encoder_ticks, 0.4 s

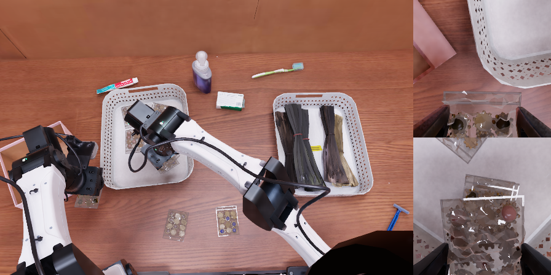R joints 52 143 136 -69 2 8, 339 171 93, 17 17 -97, 69 -72 -1, 52. L joints 27 82 59 -60 8 32, 245 349 127, 18 -6 -98, -10 -99 4, 52. Camera 6 58 896, 42 -1 -91, -3 -100 0
2641,3679,3598,1261,2066,2138,52,2354,2976,2719,1370,2136,2412,52

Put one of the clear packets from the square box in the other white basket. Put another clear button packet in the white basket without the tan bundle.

2648,3769,3614,1309,2109,2268,11,2284,3030,2737,1407,2116,2306,10
